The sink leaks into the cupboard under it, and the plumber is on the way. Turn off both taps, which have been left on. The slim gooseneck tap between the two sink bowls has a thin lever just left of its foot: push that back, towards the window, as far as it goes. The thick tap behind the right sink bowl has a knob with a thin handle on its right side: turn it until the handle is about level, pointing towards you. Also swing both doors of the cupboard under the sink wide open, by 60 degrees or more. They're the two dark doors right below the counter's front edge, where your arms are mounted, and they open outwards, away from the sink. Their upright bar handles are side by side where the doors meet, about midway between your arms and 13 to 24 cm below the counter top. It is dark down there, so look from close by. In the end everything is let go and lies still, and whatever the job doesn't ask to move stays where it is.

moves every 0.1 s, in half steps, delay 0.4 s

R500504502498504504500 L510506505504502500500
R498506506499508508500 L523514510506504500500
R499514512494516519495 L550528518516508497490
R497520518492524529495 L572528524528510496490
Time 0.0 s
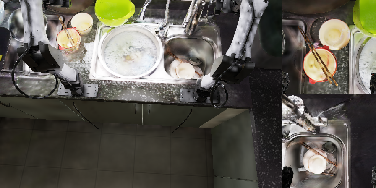C571 R589672399501588548600501496094 L412675409502589546600501494094

R494526527489534541491 L598534524541512491484
R490526527488542549493 L613536529551512486489
R488524529486546553491 L620542524555512479485
R486520529484550555494 L622540524556510473490
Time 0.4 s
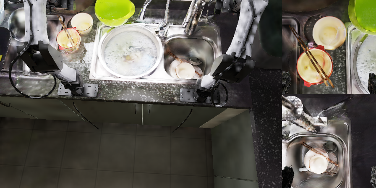C571 R590674401500589545599505490090 L419683410507590544599499487085

R484518527484550555491 L624532524556508467484
R484518521482552556494 L625524528553504464489
R484518519481552556491 L629514532551500460483
R486516519479552558494 L633506533549496458488
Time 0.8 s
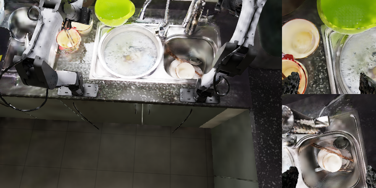C571 R590680406490592539592523469079 L439698407519582555596495474066

R486516519477552556491 L636496525546490452482
R486516519475552556494 L640494519542486448488
R484514519473552556491 L632492497537484443482
R485514517473554556494 L625488480533482439488
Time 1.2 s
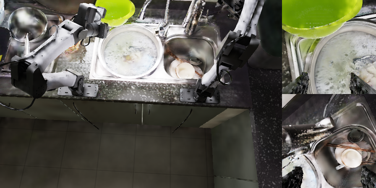C571 R590685410478591535574539445068 L460712404534570563592489463044

R487514515471554557492 L612470471531482435485
R487514515469554557494 L604456473529480433490
R487512515466552555491 L604442491531476437491
R487512517464552555494 L605436505529474441495
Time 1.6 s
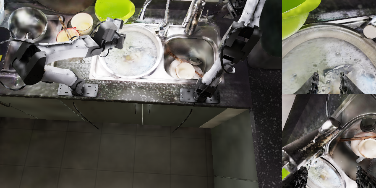C571 R591690415466589532548545425057 L481722399545557569589479459021

R489510515464552555492 L611436527530470449500
R491510513463552557495 L624424542532470453500
R487512513460552555493 L621426550533470457495
R481514514458552554495 L604442550529472465495
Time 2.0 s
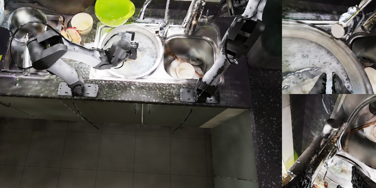C571 R592695418455584530518541411046 L498727391552542575585469458006

R473514512460548547500 L578454548524476476500
R469514511463546543500 L560460545521480484500
R469516509471538535500 L539462535517486489500
R468518507474530528500 L529468530515488493500
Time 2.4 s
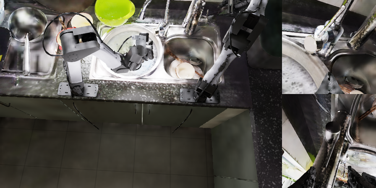C571 R592700422445579529488527404037 L518724397549524584584461462000

R474508504484520521500 L514476521512492495500
R474498504489512517500 L509480513508494497500
R476494500493506515500 L505480510506494498500
R478492498493504513500 L503482510506494496500
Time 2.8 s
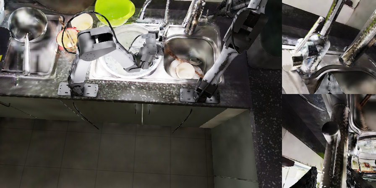C571 R591703423441575529467511406037 L526721402545516588584459465000

R476492496495502512500 L505482510506496496500
R475492494495500512500 L505482510506496498500
R475492494495500512500 L505484510506496498500
R475492494495500512500 L505484510506496498500
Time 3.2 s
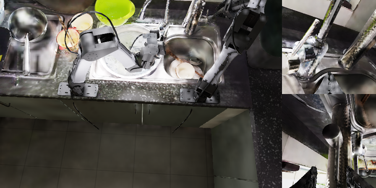C571 R591704424441575530462508408037 L527721402544515589584460465000

R475492494495500512500 L505484510506496496500
R475492494495500512500 L505484510504496496500
R475492494495500512500 L505484510504496496500
R475492494495500512500 L505486510504496498500
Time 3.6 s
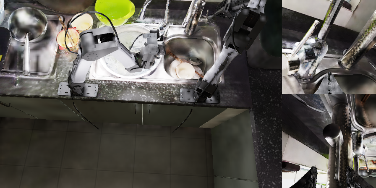C571 R591704424441575531462508408037 L527721402544514589585460465000

R479494494495500510500 L505486510504496498500
R485496491495500508500 L505486510504496498500
R491498491495500506500 L505486510504496498500
R493500489494500504500 L505486510504496498500
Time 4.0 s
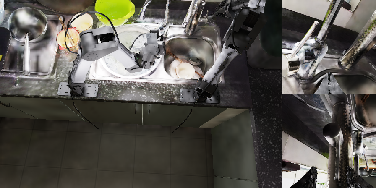C571 R590703424440574531462508408037 L527721402544514589584460465000

R493500489494500504500 L503488508504496498500
R493500491494500504500 L500494506
R495500490494500504500 L498498504
R495500490494500504500
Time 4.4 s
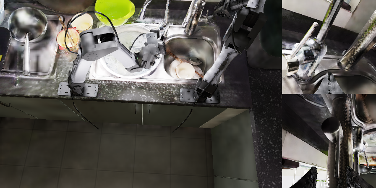C571 R589703425439573531462507408037 L528719403544513589584459465000

R495502490494500502500 L500496504
R495502490494500502500 L500496504
R495502490494500502500 L500496502
R495502490494500502500
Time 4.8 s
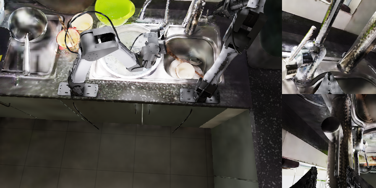C571 R589703425439573531462507408037 L528719403543513589585460465000

R495502490494500502500
R495502490494500502500
R497502492
R498500494
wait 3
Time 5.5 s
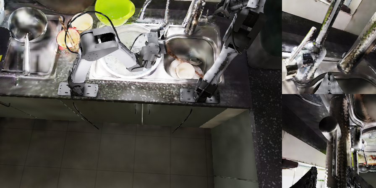C571 R588703424438573530462505408037 L528719403543512590585460465000

hold
R496506500 L499500508
R492508503 L497498516
R483518507 L495496533
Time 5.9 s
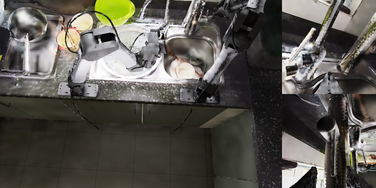C571 R588703423438573529462504408037 L528718403542512590584459465000

R477524516506498498500 L494494545
R474526522510498495500 L494492549
R476522528514498495500 L498494548498508502500
R484508529517500493500 L501494540498512502500
R492498527517502493500 L505496534498514502500
R500488524517502493470 L501498534498512502500
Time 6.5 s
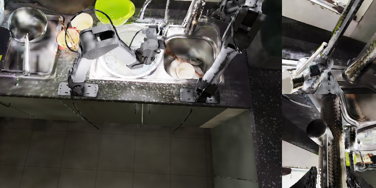C571 R583708423435572524463498407037 L524717411537511592586459470000

R506480520517502493470 L497498538498510502500
R507476515517502493486 L493504539498508502500
R502476504510502497500 L489508539498506504500
R502478502514498495500 L487516539498506504500
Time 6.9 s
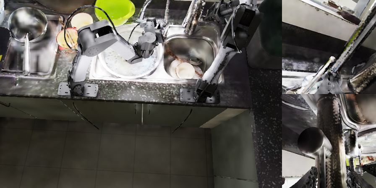C571 R580713424435573524464498407021 L523716418540511591585458468000

R502478500518494495500 L487520537498506502500
R500480494527486490507 L487524535498506502500
R499480490537478487500 L489526531498506502500
R499482484545470484500 L490526527498506502500
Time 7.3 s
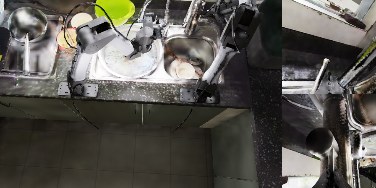C571 R580713426436573526464502407007 L521716425540511591585459467000

R499484482547466482500 L492526523498506500500
R498486480549464482500 L495522516498506500500
R498486480549462480500 L495520512498506502500
R498488478551462480500 L495520508496504504500
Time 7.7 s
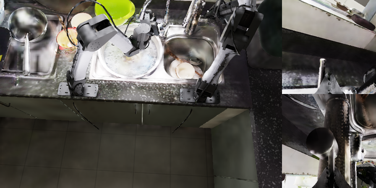C571 R580713425438573529470512405007 L518719430540511591585459468000

R498490478551460480500 L493522507496502504500
R498490478551460480500 L496518498497502506500
R498492478548460478500 L499512492495502506500
R498494478548462478500 L510502473495502506500
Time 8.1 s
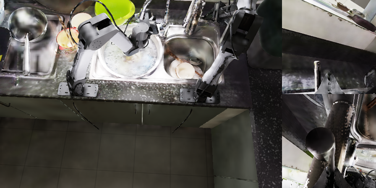C571 R580714423439572534486532406007 L518720432542510590583457465000

R498496478548462478500 L518492454495502506500
R498496478546462478500 L522486432495500506500
R496498478546462478500 L527476413
R496502478546462476500 L522468404
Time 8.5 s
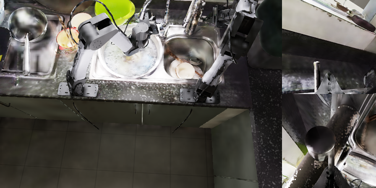C571 R580716421439570538506551414007 L518720432542509590583457465000

R496504478548464476500 L510470401
R496506478546464476500 L498482404
R496508480546464476500 L492486408
R496510480542466476500 L488488427
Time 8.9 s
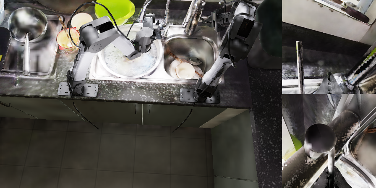C571 R579718420440568542524566429007 L524719421543511589584460464000

R497512482542468476500 L485486445496496498500
R497508484534472479500 L481488469
R497506484529476484500 L482490481
R499500486519484488500 L483490487
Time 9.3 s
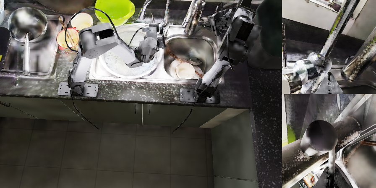C571 R579720419440565547541575448007 L527717407544511589585461464000

R499496486515488493500 L487492487
R499494486510490495500 L489492485
R499494486510492495500 L489492485
R499492486508492495500 L489492485
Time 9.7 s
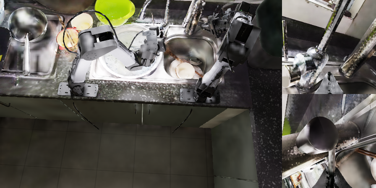C571 R579723418441564549551577462007 L526717405542511590585461466000

R499492486508492495500 L489492485
R499492486508492495500 L491492485
R499492486508492495500 L491490485
R499492486508492495500 L493490489
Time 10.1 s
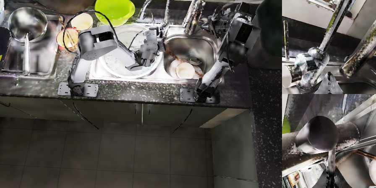C571 R579723418441564549552577463007 L526717405541511590585461466000

R499492486508492495500 L495494488
R499492486508492495500 L495498488
R499492486508492495500 L495498488
R499492486508492495500 L495496488
R499492486508492495500 L495496490
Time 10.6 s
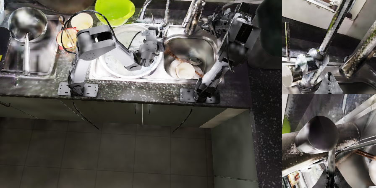C571 R579723418441564549552577463007 L525716404541511590585460466000

R499492486508492495500 L495496488
R499492486508492495500 L495496488
R499492486508492495500 L495496488
R499492486508492495500 L495496488
R499492486508492495500 L495496490
R499492486508492495500 L497496492
R499492486508492495500 L498496496
R499492486508492495500
R499492486508492495500
R499492486508492495500
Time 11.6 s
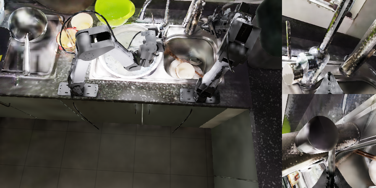C571 R579723418441564549552577463007 L525716404542512590585460466000

R499492486508494495500
R499492486508492495500
R499492486508492495500
R499492486508492495500
R499492486508492497500
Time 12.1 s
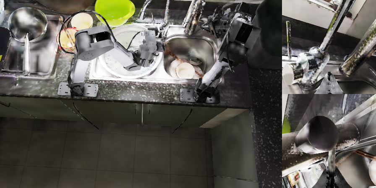C571 R579723418441564549552577463007 L524716403542512590585460466000

R499492486508492497500
R499492486508492495500
R500498494504496498514 L505502492500502504514
R500502500500500500500 L507504485501506508505
R502500504502500500524 L511506469500512520500
R509496509506502498516 L514508457501516532500
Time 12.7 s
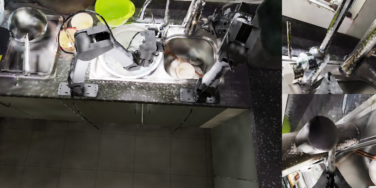C571 R579723418441564549552577463007 L524716403542512590585460466000

R513492507508502495508 L517512436500526546507
R518488505510502495500 L518520420501532560507
R528478498513506493500 L509530409502538570507
R537466489517506489500 L500538406502542576500
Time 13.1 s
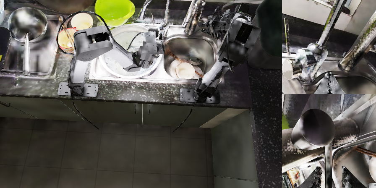C571 R578723417440564547551577461035 L525716399544515588586464463001

R542446472522506478500 L486544405505544580505
R543428458530502469500 L476548406505544582500
R526424430530492451500 L466550406507546582505
R514430407525484440500 L460548409509548582500
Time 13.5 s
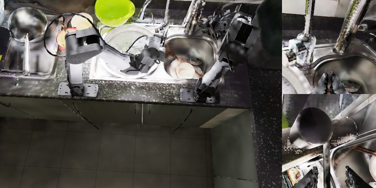C571 R579723415440565548550576459035 L527715386552527581585485450008

R496444376518472426500 L455544413511550579505
R488454354513464419500 L453540416510552577500
R481480341505458415500 L453536418512554573505
R476498335499454418500 L453530418514556571500
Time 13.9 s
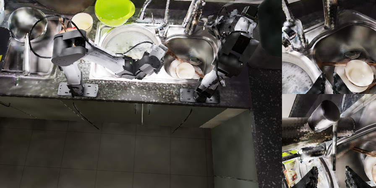C571 R582712406450566555561573468035 L524718371557543570573514433013

R470522356492444426500 L451522422514558567505
R466536378487436435500 L450514424513560565500
R457546411484424447500 L446508428513560561506
R457550437484420455500 L442504429513562559500
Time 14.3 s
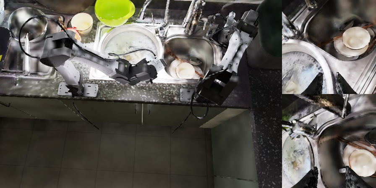C571 R577703384467578554587547486035 L516721358556559559545538419019

R460546455487418461500 L440510429513562559506
R463542465493418462500 L438516431513564559500
R469538470495420464500 L442524431513564559506
R472538472499420464500 L442528433513564557500
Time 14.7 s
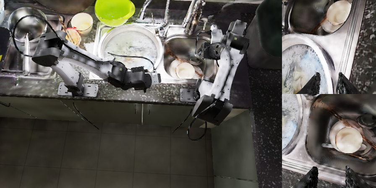C571 R566709367469588535595526519035 L507723346552571547508551414026

R474530480505420465500 L444532432515566555507
R473524484510418469500 L444536432514566553505
R463512495516418473500 L442540434512566553507
R456506502520418476500 L439544439515566555505
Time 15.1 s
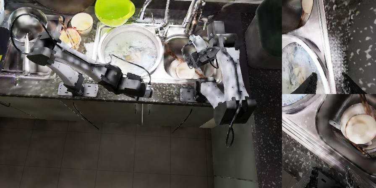C571 R557715358470595512578517560035 L498726336544581538469554422033

R442496505525418484500 L433552445517566557507
R431486510529418492500 L425558448519568559505
R416476507534416499500 L420562452521568556506
R407474498534416503500 L412568457523568556500
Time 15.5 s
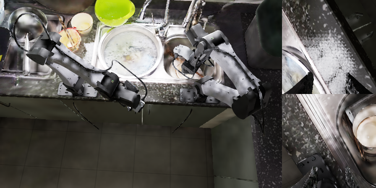C571 R550719350481598496544512589035 L491729326539587530437549440041

R404478484535416505500 L403578468527566556505
R404482474533416507500 L398582476531566556500
R405492468533416507500 L399578486534564553500
R403502464533418505500 L399572494534562551500
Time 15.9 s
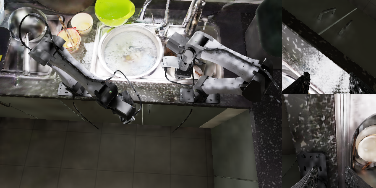C571 R540719344492599494499506600035 L482736316530591527413538469049

R405522464534418501506 L410560505532554546500
R405536466534420499506 L419550513529548540500
R411552465536420499508 L439536517525536534505
R413560461536418499505 L451530518520526528505
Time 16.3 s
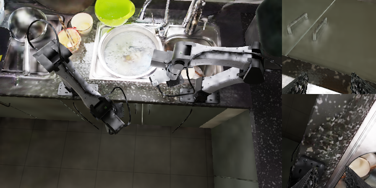C571 R530721334499600499453500588035 L469746311522592532402521505051

R418566455534416501508 L463522519516516523500
R424570450534414499505 L469518519514510521500
R433574447534416501507 L475516516512506519500
R439576445534418501505 L477514516511504517500
